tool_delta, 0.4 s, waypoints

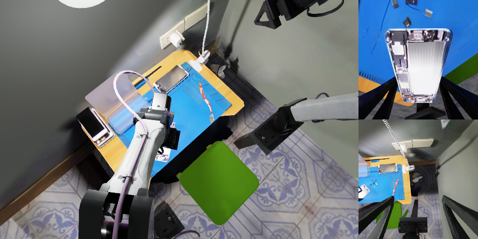R 253 384 411, -29 88 38, 80 1 60, 90. L -64 656 99, -1 100 -5, 98 0 -18, 75. Camera 707, 0 96 27, 100 0 0

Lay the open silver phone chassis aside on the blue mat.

L485470491500504452490
